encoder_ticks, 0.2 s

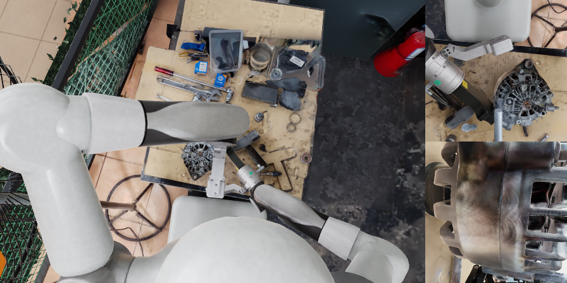R joints 23 34 -80 -91 -49 22 -10, 385 47 74, 69 66 -30, 22 20 95, 23. L joints -127 13 131 -106 -18 -11 -53, 346 45 256, 6 0 -100, -6 100 -1, 8. Camera 159 43 1103, 21 3 -98, 14 -99 0
2306,2432,1141,1012,1492,2297,1931,23,604,2194,3539,842,1848,1927,1442,8

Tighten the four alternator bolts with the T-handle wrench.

2306,2432,1141,1012,1492,2297,1931,0,620,2213,3522,837,1976,1784,1465,0
